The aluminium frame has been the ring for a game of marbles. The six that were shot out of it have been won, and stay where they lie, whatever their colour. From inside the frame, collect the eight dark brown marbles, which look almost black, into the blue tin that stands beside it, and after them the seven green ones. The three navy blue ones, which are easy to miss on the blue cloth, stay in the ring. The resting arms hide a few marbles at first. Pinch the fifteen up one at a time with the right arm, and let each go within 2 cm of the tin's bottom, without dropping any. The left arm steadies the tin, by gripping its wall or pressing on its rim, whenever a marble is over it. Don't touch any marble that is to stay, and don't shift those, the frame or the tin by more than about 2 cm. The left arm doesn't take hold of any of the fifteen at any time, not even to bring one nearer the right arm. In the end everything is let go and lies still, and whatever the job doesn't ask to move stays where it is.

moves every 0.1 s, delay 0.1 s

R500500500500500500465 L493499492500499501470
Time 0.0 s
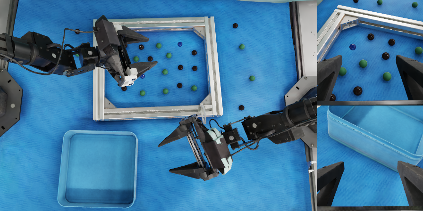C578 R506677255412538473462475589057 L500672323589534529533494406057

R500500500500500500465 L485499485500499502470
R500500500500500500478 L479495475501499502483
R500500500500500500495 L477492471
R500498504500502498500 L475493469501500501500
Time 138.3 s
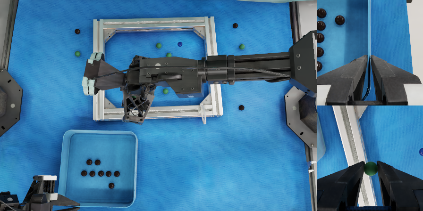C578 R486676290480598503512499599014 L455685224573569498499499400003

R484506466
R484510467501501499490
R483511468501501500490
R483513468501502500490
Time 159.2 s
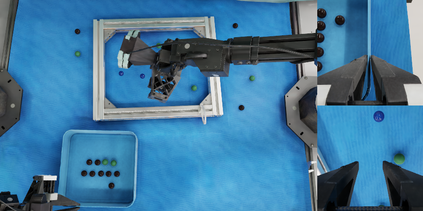C578 R506687309484598507525498597028 L455685224573569498499499400003

R511504517
R507501512
R507501509
R506501508
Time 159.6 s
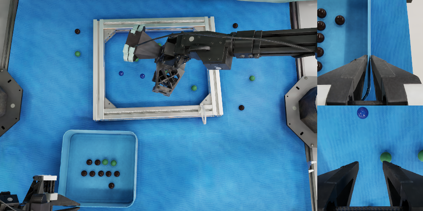C578 R508688313483598507526498597028 L455685224573569498499499400003

R506501509
R506502509
R507502510
R507502509
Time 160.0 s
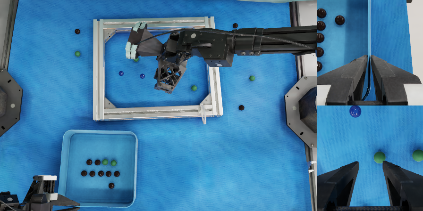C578 R509689315483598507526498597028 L455685224573569498499499400003

R506501507
R504500504
R503499502
R503499501
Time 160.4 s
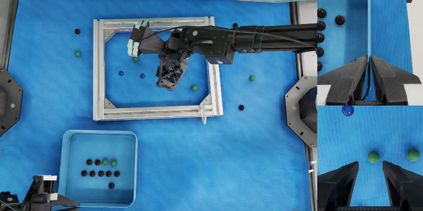C578 R510690316483598507526498597028 L455685224573569498499499400003

R502498501
R502498501
R502499502
R502499502
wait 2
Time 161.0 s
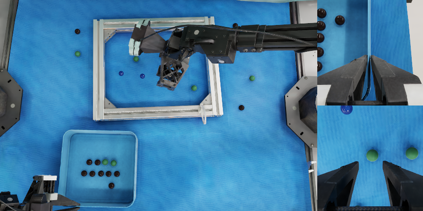C578 R511690317483598507526498597028 L455685224573569498499499400003

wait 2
R499507501
R499512501
R500513501
R501517501
